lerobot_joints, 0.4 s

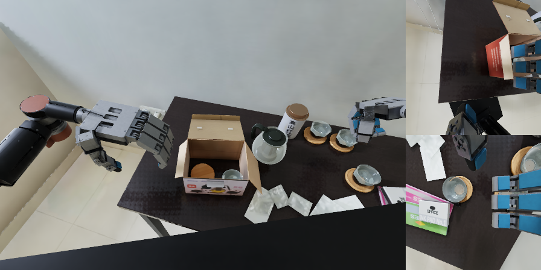R joints 28 30 -46 -100 39 39 70, 456 -610 139, -51 -7 -86, -67 66 34, 25, tips -99 -66 135, -94 -103 131, -67 -118 126, -43 -136 124. L joints -139 -80 -56 49 -116 -91 -89, 440 155 190, -2 0 -100, 21 -98 0, 97, tips -102 49 144, -130 164 143, -102 181 142, -70 190 140. Torso joints 505. Base. Head -8 52. Camera 129 -9 682, 61 -8 -79, -13 -99 0
{"right_j1.pos": 28.2, "right_j2.pos": 30.1, "right_j3.pos": -46.3, "right_j4.pos": -100.1, "right_j5.pos": 38.9, "right_j6.pos": 39.4, "right_j7.pos": 70.0, "right_grip.pos": 18, "right_thumb_x.pos": -98.8, "right_thumb_y.pos": -66.4, "right_thumb_z.pos": 135.3, "right_index_x.pos": -94.0, "right_index_y.pos": -103.5, "right_index_z.pos": 130.9, "right_middle_x.pos": -67.5, "right_middle_y.pos": -118.0, "right_middle_z.pos": 126.4, "right_ring_x.pos": -43.1, "right_ring_y.pos": -136.0, "right_ring_z.pos": 124.3, "left_j1.pos": -139.4, "left_j2.pos": -79.7, "left_j3.pos": -56.2, "left_j4.pos": 48.6, "left_j5.pos": -115.9, "left_j6.pos": -91.4, "left_j7.pos": -88.8, "left_grip.pos": 67, "left_thumb_x.pos": -102.2, "left_thumb_y.pos": 48.9, "left_thumb_z.pos": 143.5, "left_index_x.pos": -130.5, "left_index_y.pos": 164.5, "left_index_z.pos": 143.2, "left_middle_x.pos": -101.8, "left_middle_y.pos": 180.6, "left_middle_z.pos": 141.9, "left_ring_x.pos": -69.7, "left_ring_y.pos": 190.0, "left_ring_z.pos": 139.6, "t1.pos": 505.1, "forward.pos": 0.0, "left.pos": 0.0, "turn_left.pos": 0.0, "pan.pos": -7.9, "tilt.pos": 51.9}

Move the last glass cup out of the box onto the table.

{"right_j1.pos": 28.6, "right_j2.pos": 40.7, "right_j3.pos": -47.7, "right_j4.pos": -89.9, "right_j5.pos": 51.0, "right_j6.pos": 15.2, "right_j7.pos": 63.1, "right_grip.pos": 19, "right_thumb_x.pos": -98.5, "right_thumb_y.pos": -66.8, "right_thumb_z.pos": 135.0, "right_index_x.pos": -93.9, "right_index_y.pos": -103.4, "right_index_z.pos": 130.9, "right_middle_x.pos": -67.4, "right_middle_y.pos": -118.0, "right_middle_z.pos": 126.3, "right_ring_x.pos": -43.0, "right_ring_y.pos": -135.8, "right_ring_z.pos": 124.1, "left_j1.pos": -139.4, "left_j2.pos": -79.7, "left_j3.pos": -56.2, "left_j4.pos": 48.6, "left_j5.pos": -115.9, "left_j6.pos": -91.4, "left_j7.pos": -88.8, "left_grip.pos": 69, "left_thumb_x.pos": -102.2, "left_thumb_y.pos": 48.8, "left_thumb_z.pos": 143.6, "left_index_x.pos": -130.5, "left_index_y.pos": 164.5, "left_index_z.pos": 143.2, "left_middle_x.pos": -101.8, "left_middle_y.pos": 180.6, "left_middle_z.pos": 141.9, "left_ring_x.pos": -69.6, "left_ring_y.pos": 189.9, "left_ring_z.pos": 139.6, "t1.pos": 505.1, "forward.pos": 0.0, "left.pos": 0.0, "turn_left.pos": 0.0, "pan.pos": -7.8, "tilt.pos": 51.8}
